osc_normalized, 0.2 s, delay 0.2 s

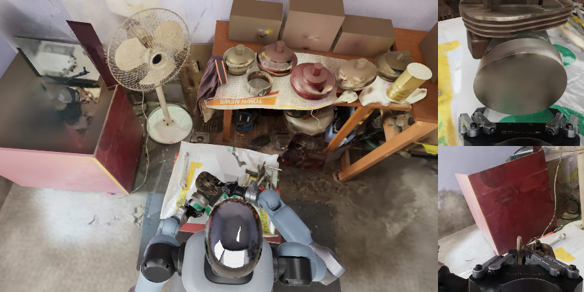R 404 59 222, 36 87 -34, 86 -45 -25, 7. L 359 144 11, 63 -43 -64, -56 -83 0, 84. Camera -87 40 1472, 50 1 -87, 5 -100 2

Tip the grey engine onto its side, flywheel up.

[0.045, -0.034, 0.011, 0.032, 0.075, -0.050, 1.00, 0.005, -0.006, 0.032, 0.002, 0.004, 0.001, -0.54]
